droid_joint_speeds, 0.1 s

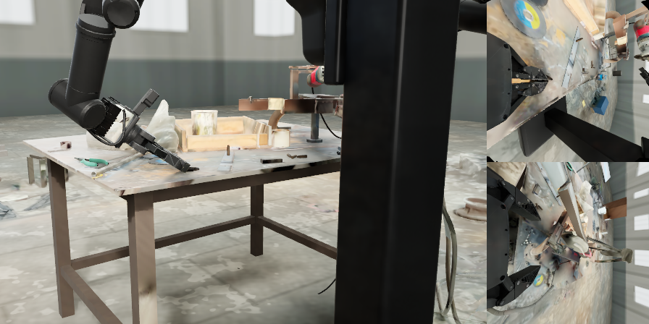R joints 61 -8 -46 -161 -29 42 30, 274 -320 243, 79 24 -56, 30 -95 1, 108. L joints 130 117 65 -55 42 -59 -47, 244 304 16, -9 -81 -57, -99 11 0, 8. Camera -980 663 277, 90 -39 -19, -40 -92 0

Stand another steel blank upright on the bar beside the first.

[0.00, 0.00, 0.00, 0.00, 0.00, 0.00, 0.00, 0.00, -0.25, -0.30, -0.04, -0.48, -0.13, 0.22, 0.01, 1.00]
